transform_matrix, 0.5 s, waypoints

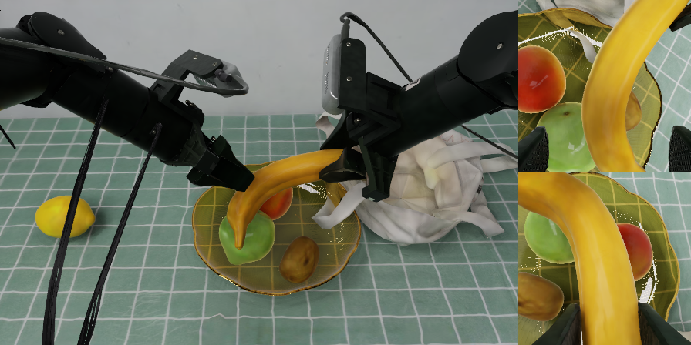R 375 -62 179, 29 54 -79, 96 -12 26, 30. L 361 59 185, 10 -67 -74, -82 -48 32, 64. Camera 1 20 546, 70 1 -72, -1 -100 -2
right matrix: -0.046 0.957 0.286 0.375 0.834 -0.121 0.539 -0.062 0.550 0.263 -0.792 0.179; gripper: 0.030
left matrix: 0.568 -0.817 0.103 0.361 -0.571 -0.481 -0.665 0.059 0.593 0.319 -0.740 0.185; gripper: 0.064

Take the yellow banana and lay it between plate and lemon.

right gripper: 0.023
left matrix: 0.567 -0.814 0.123 0.366 -0.567 -0.494 -0.658 0.031 0.597 0.304 -0.743 0.150; gripper: 0.062
